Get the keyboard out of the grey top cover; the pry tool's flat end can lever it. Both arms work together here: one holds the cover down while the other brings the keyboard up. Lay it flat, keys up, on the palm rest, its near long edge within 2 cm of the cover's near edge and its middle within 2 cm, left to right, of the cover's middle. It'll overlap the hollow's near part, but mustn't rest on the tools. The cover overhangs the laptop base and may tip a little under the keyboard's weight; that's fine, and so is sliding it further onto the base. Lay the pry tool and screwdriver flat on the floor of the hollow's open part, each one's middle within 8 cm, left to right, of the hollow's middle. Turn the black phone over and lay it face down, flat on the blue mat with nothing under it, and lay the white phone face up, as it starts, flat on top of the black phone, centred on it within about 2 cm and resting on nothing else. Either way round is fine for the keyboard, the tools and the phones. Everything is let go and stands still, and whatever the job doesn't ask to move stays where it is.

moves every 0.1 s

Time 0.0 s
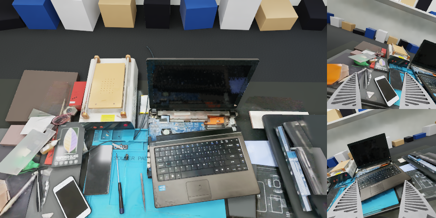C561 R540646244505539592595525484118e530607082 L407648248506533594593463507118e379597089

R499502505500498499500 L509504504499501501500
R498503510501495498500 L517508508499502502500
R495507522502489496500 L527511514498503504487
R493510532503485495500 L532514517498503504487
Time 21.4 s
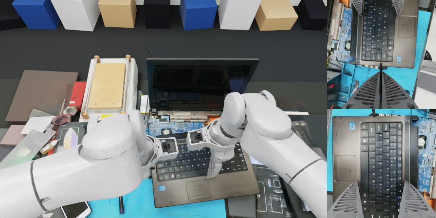C561 R537679302493600502487497599118e566580223 L483666293509600504523502403002e430549233

R502500502 L503504499e507494497
R502501501 L503504499e507493497
R502503499 L504499503
R502504499 L503499500
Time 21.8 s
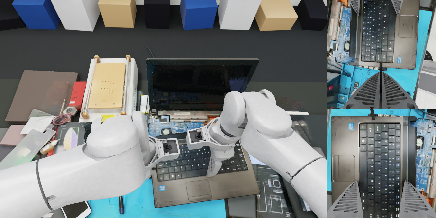C561 R537678303493600503486496599118e566578223 L484667293508600504523502403002e432548232

R502504498e500492501 L502501498
R502504498e501492501 L502501498
R502499501 L502501498e502495498
R502501500 L501500498e502494498
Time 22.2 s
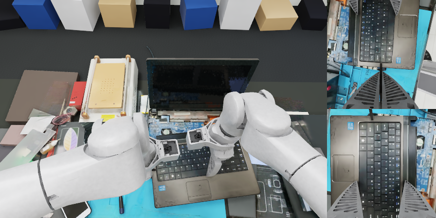C561 R537679303493600503486496599118e565577223 L484668292508600503523501403002e433548232

R503502498 L502498501
R502501498
R502501499
hold
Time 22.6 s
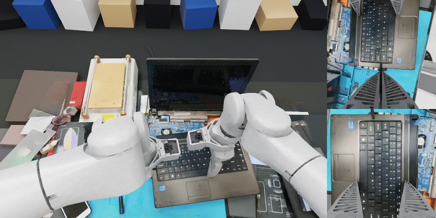C561 R537679303493600502486497599118e565577223 L484667292509600504523502403002e433547232

hold
hold
hold
L499502500
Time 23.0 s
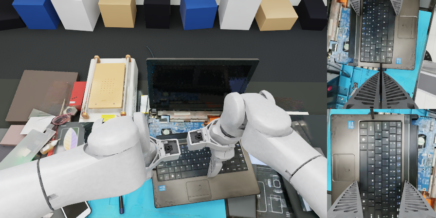C561 R537679303493600502486497599118e565576223 L484667292509600504523502403002e433547232

L499504500
R500501500 L500505499500501500498
L500506498
Re500492501 L499506499
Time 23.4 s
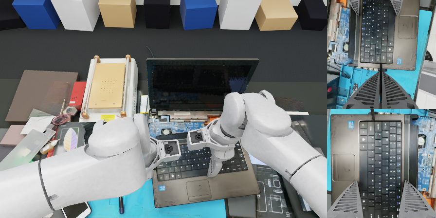C561 R537679303493600502486497599118e565576223 L485668292509600504523502403002e433548232

Re500491501 L499505499e504497498
L500505500e506496497
L502501502
L503501501
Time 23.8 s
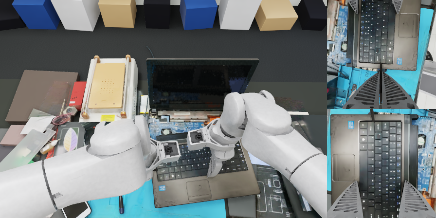C561 R537679303493600502486497599118e565574224 L485670292509600504523502403002e434547232

L503502500
L501503500501500496498
Re500492501 L499503499501500492498
Re500491501 L496504498501500488498e453497508
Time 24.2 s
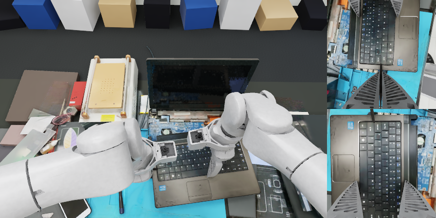C561 R537679303493600503487497599118e565573224 L485671293516599506523502403002e427547233

L495505498501500486498e447500505
L496504499501500486498
L496504500501499485498
L497505499501499485498
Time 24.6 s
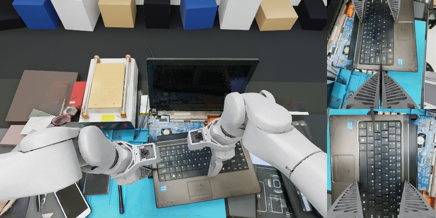C561 R538679303494600503486497599118e565572224 L484673293535594507522499403002e407549235

R498501499 L497506499501499485498
R498501499 L499505499501500487498
Re500493501 L501505500502500489498
Re499492501 L505502501501500494498
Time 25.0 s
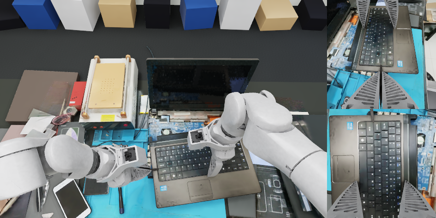C561 R538679303493600503487496599118e565571225 L485675293549586509523497403002e394554233

L507499501
L509495501e504502501
L508492500500500501498e505500502
L504495499
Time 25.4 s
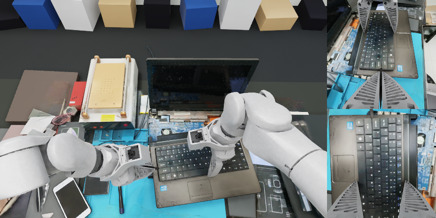C561 R538679303494600503487496599118e564570225 L488673293550586509523497403002e394555233

L503495500499500502498
L502496500
L502497500
hold
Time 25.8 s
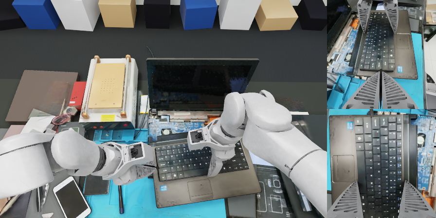C561 R538679303494600503487496599118e564570225 L489672294549587509523497403002e396554234

hold
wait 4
R499497499500498501500
R500494498500496501500
R501495498500498500479
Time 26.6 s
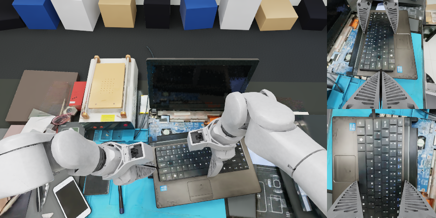C561 R537678303492600503484496599113e565570224 L489672293549587509523497403002e396554234

R501498499500499499479
R501499500500500499490
R502500500500500500490
R501500500500500500490
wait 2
R500494499 L492500498501500499498
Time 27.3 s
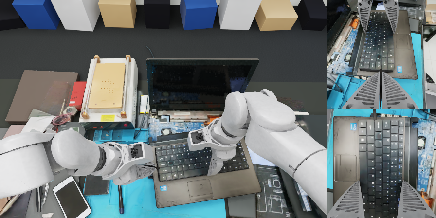C561 R537678303493600502483496599108e565569224 L488672293549587509523497403002e395554233

R500488499 L484499496501500498498
R503490488500501498490 L475498498501501495498
R505496477501501496490 L471497501501501492498
R505499470501501495490 L491495516502501487498
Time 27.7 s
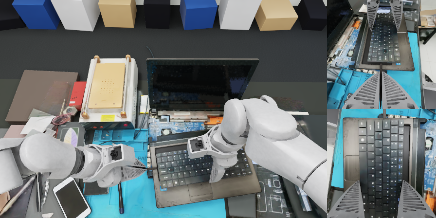C561 R538676295497600502483498599108e569564222 L481670293557582509521496402002e386555230

R505499468501502495490 L513493529502502483498
R504500473501502496490 L530498529501503483498
R503500479501501497490 L537505523501503485498
R502499490 L544512511501503489498e524537510
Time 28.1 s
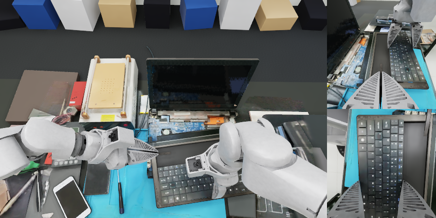C561 R539676285502600502485498599108e574559218 L494668305574567508517494402002e389565232

R501498498 L548517503501502492498e526536509
R501499502 L550522496499502493498
L549521497500502494498
L539515498501502495498
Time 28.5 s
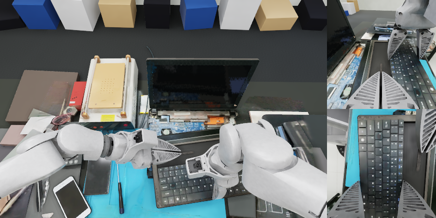C561 R539676285502600503485498599108e575558217 L513673306580559507514492401002e400576235

L528511497500502496498
L514507498
L505505498
L501503499
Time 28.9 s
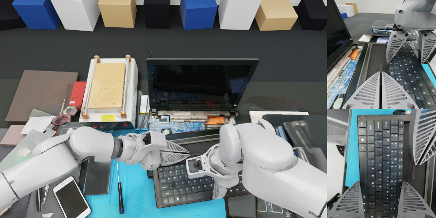C561 R539676285502600503485498599108e575558217 L518675305582557506513492401002e405579235

L500502499
L500502499
L499502499
hold
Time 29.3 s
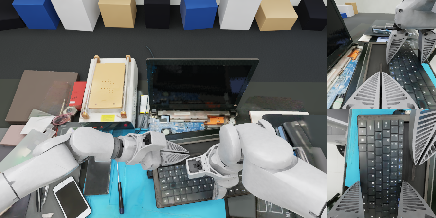C561 R539676285502600503485498599108e575558217 L518676305582557506513492401002e405580235

hold
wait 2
R500502500 L500505500
R499504500499500501490 L500509500
R499505499 L500512500
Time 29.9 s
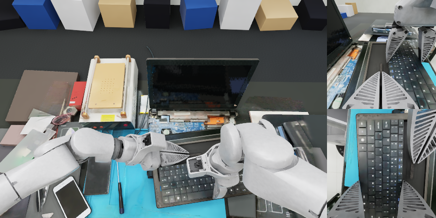C561 R540677285502600503486497599108e575559217 L518677305582557506513492401002e406581235

R497506498 L500512499
R496503498499499501514 L500510499
R496501499499499501512 L500508499
R497500499499500501510 L500505499501500501514
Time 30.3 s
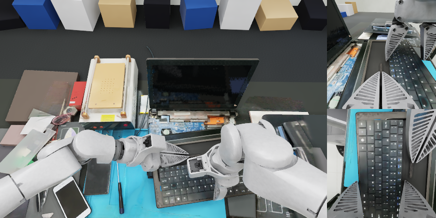C561 R540678285502600502486498599117e574559217 L518680305582557506513492401003e407583235

R496500498 L500502499500500501509
R496492498 L500501500500500500507
R496484498 L498501501
R492477500500496501500 L494492500
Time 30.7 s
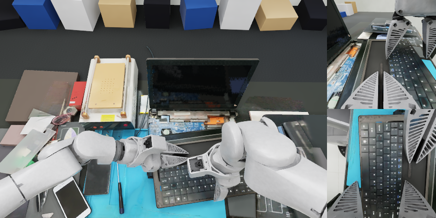C561 R539674284501600501485499599118e574558217 L518680305582557506512493401010e406582235

R488475500501494501500 L490484499
R480484499502487500492 L479472499501501502500
R473493497502482500492 L471464497502502503500
R468498494501480500488 L460472494507509508509
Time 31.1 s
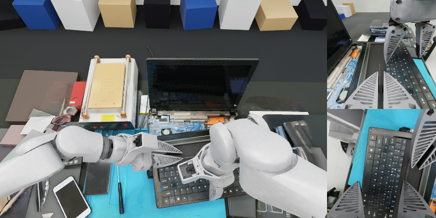C561 R532670284501600503467497594108e573554218 L510671302580560504508496400012e397574234

R468498495501480500493 L454483490511516513509
R468498496501480500490 L452487489513520515513e479474494
R468498496501480500494 L454486489514521515509e480476493
R467499495502480500490 L454491487514520515513
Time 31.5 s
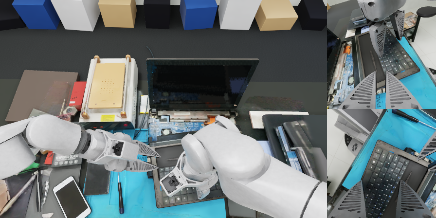C561 R520669283501600505443496582095e569553220 L491667297565576495479512403026e389564232

R467499494502480499493 L453491486514521515510
R467499494501480499489 L453490489514521515514
R467499495501480500493 L452492491514521516510
R468500495501480500490 L451494492514522516515
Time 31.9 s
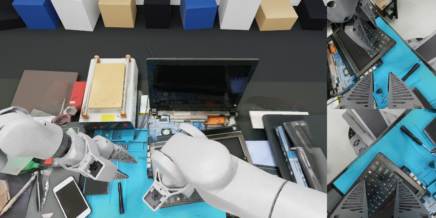C561 R508669281501600507423496563080e564551224 L472665293544590495447522418043e382555229

R468500495501480500494 L451494494514522515511e482485487
R468500494501480500490 L450496495514521515515e481488486
R468500494501480500493 L449499495513521516511
R468500494501481500490 L448501497513521516516
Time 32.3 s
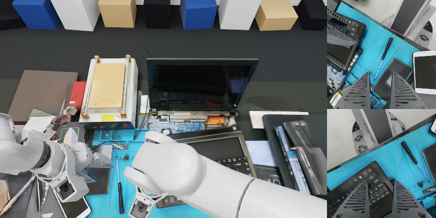C561 R496669280499600509409495540067e558551227 L451665291522598504420520444061e375549223

R468500494501481500493 L448501500514521515512
R468502494501481500490 L447502500513521515517
R468503494501481500493 L448502500513521515512
R469504493501481500490 L451502500513520515515
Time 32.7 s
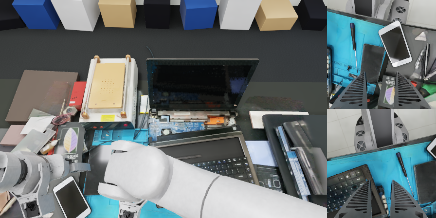C561 R484670278497599511401495515053e550552230 L430667292502598520404508474080e368547217

R469505493501482500493 L454503499512519513511
R470508493501484499491 L468501499508513509509
R470511493500485499494 L479501498504508506505
R471513493500486500491e480517506 L491500500502504502500
